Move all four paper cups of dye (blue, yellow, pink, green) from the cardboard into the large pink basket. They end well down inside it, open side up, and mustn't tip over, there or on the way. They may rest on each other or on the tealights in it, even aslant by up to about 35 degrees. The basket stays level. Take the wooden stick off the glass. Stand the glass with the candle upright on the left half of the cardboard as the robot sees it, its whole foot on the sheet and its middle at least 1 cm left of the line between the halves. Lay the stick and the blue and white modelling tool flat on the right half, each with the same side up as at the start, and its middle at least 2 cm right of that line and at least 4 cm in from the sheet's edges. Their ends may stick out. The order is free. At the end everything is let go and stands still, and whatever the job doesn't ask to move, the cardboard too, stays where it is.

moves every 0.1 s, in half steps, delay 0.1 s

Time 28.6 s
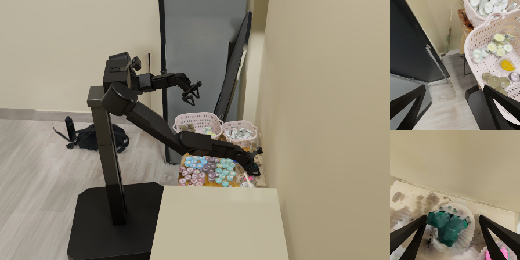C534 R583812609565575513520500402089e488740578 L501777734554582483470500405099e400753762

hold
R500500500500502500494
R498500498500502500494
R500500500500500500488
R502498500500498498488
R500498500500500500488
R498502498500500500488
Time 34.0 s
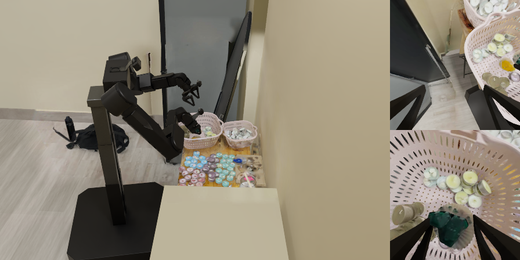C534 R503796679551582525544500410065e474760596 L501777734554582483470500405099e400753762

R493544503
R496536501
R500526502
R501516504
R499516504
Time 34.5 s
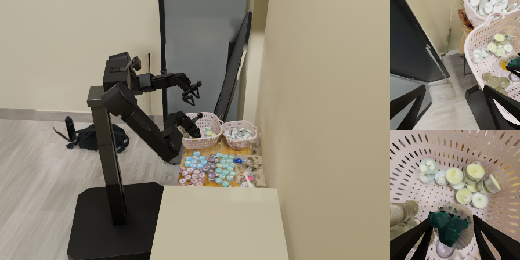C534 R502803680551583524544499410065e471763596 L501777734554582483470500405099e400753762

R499518504
R498522502
R498524502
R497520504
R500512502
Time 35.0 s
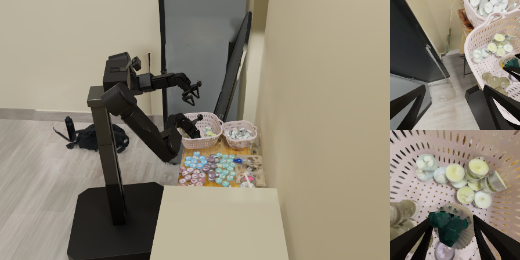C534 R502807680551583524544499410065e469764597 L501777734554582483470500405099e400753762

R499508504
R499506504
R499506504
R497506504
R497506504
R498504502
hold
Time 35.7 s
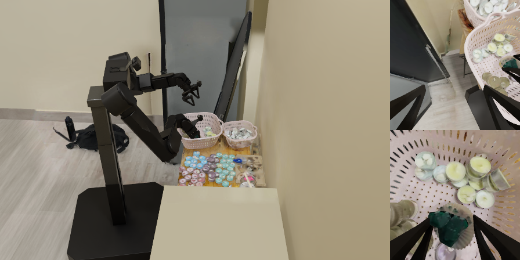C534 R502808680550583524544500410065e469765597 L501777734554582483470500405099e400753762

hold
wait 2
R500500500500498500524
R500500500500498500524
R500500498500500500516
hold
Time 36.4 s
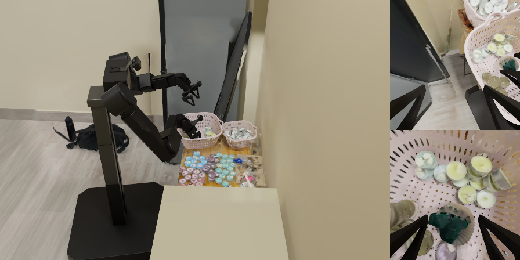C534 R502808680550583524544500410087e469765597 L501777734554582483470500405099e400753762

hold
hold
R500476498
R502452498
R514408498502504498500
R529374492503508496500
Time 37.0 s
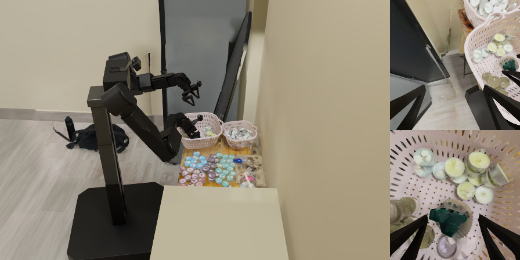C534 R501805679547586522541501409087e470763597 L501777734554582483470500405099e400753762

R545382480503508492500
R549410469501506494500
R554446451496508497500
R560454450498510498500
R564456449500510498500
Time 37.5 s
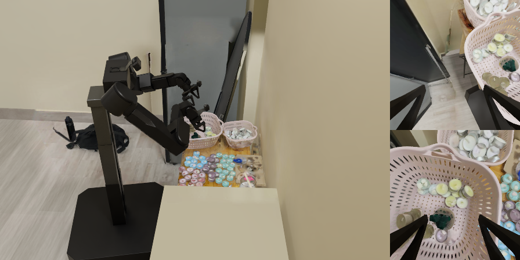C534 R510785673548586517533501406087e482751595 L501777734554582483470500405099e400753762

R564458449500510498500e534450459
R565464445498510498500e535446457
R571458446497508493500
R562474446498508500500
R565480443500510502500
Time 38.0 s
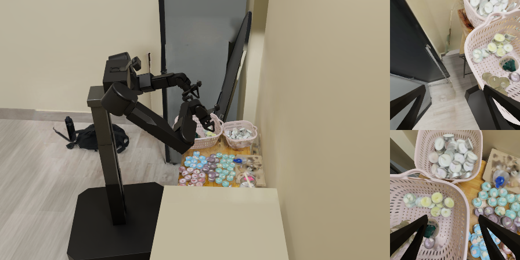C534 R523778663547587514526502404087e488742587 L501777734554582483470500405099e400753762

R576484436498514500500e516462460
R579484433496516497500e518458462
R579486433495514495500
R572498436496512499500
R570506433496514501500
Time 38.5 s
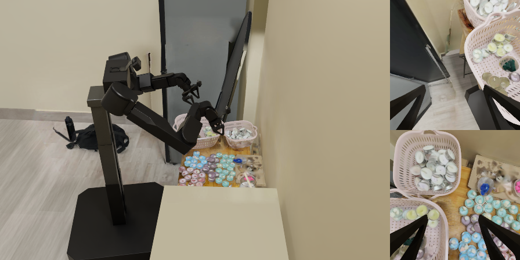C534 R538777651546588511519502402087e490737579 L501777734554582483470500405099e400753762

R573508432496516501500
R573508432496516501500
R575506432496516499500
R573512432496516499500
R569516431498516502500
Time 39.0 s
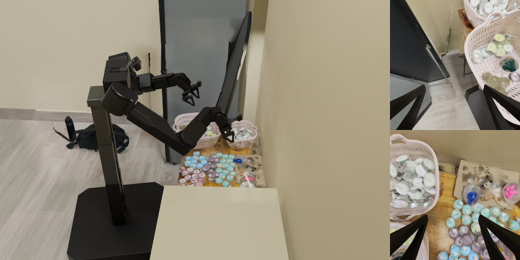C534 R551781641544589506511501401087e490737576 L501777734554582483470500405099e400753762

R562528434498514502500
R560536438496514501500
R546550450496512501500
R531556464498508502500
R514540490
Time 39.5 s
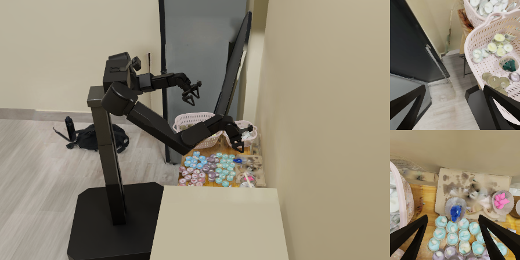C534 R564790628545589501503500400087e489737576 L501777734554582483470500405099e400753762

R500544498
R500540500
R498538500
R498534500
R500526500
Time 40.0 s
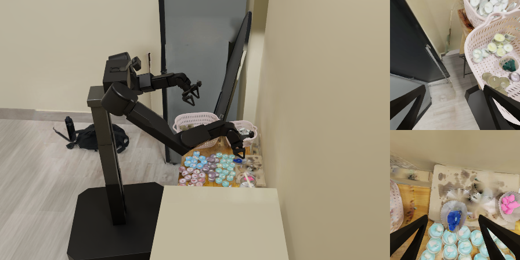C534 R565799627544590501502500400087e488740578 L501777734554582483470500405099e400753762

R500520502
R497520504
R495520503
R495520503
R497518504
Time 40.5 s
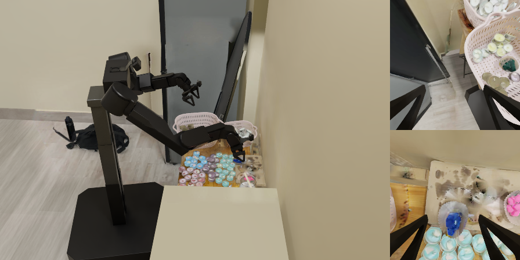C534 R565803627544590501502500400087e488741580 L501777734554582483470500405099e400753762

R499512504
R497508504
R497504504
R497502504
R497502504
R497502504
R499502504
R499502504
hold
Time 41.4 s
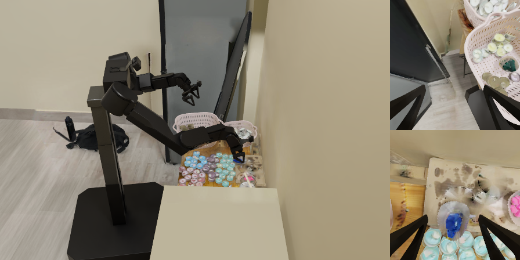C534 R565805627544590501502500400087e487742581 L501777734554582483470500405099e400753762

hold
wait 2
R498510498
R498518498
R497524495
R496522497
